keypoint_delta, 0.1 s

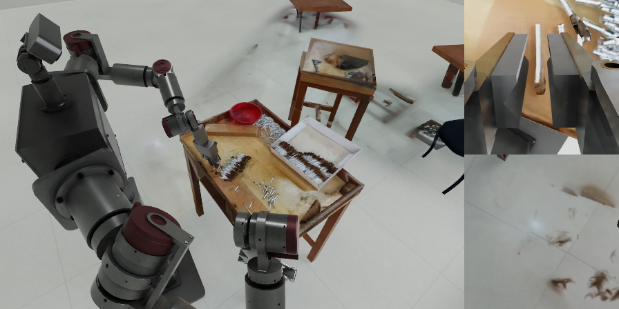R 110 767 263, 26 96 12, 89 -19 -41, 82. L -81 886 777, 16 96 25, 84 0 -54, 11. Camera 917, 0 73 69, 100 0 0

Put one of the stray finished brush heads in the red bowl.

R500500500 L500502500497499502504499497
